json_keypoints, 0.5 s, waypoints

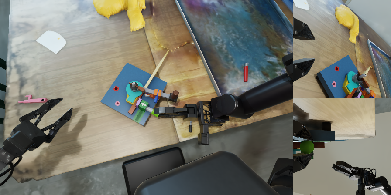R 305 -40 65, 28 96 1, 2 -2 100, 26. L 383 279 171, 67 -56 -49, -74 -46 -49, 40. Camera 170 38 709, 31 -8 -95, -25 -97 0
{"right": {"points": [271.9, -154.8, 62.9, 304.7, -39.1, 41.7, 305.6, -40.0, 87.4]}, "left": {"points": [303.1, 346.8, 229.9, 361.3, 265.9, 156.7, 405.4, 293.0, 186.0]}}

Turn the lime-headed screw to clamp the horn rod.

{"right": {"points": [271.9, -155.7, 64.3, 304.5, -39.6, 37.2, 305.6, -41.3, 97.1]}, "left": {"points": [303.1, 346.7, 229.9, 361.0, 265.7, 156.5, 405.6, 293.0, 186.2]}}
